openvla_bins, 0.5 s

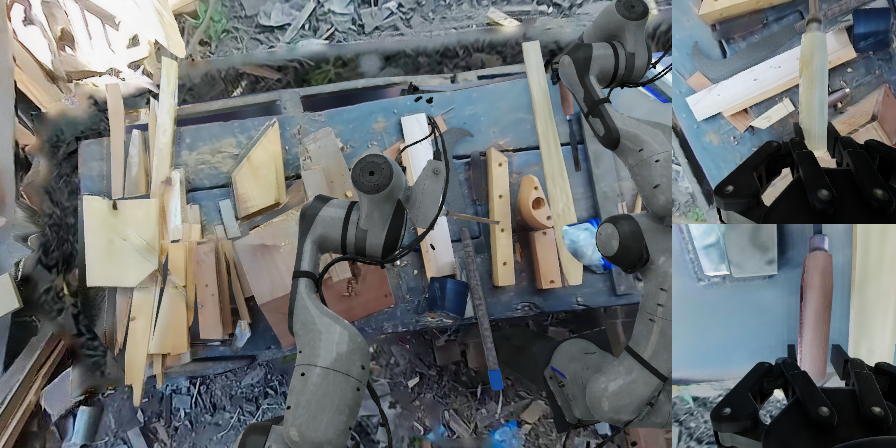R 621 -394 1430, 1 17 99, -99 11 -1, 45. L 139 -48 1170, 24 10 97, -22 97 -4, 29. Camera 1424, 0 -6 -100

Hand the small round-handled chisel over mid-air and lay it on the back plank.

112 139 30 132 123 116 130 128 127 128 128 128 128 0
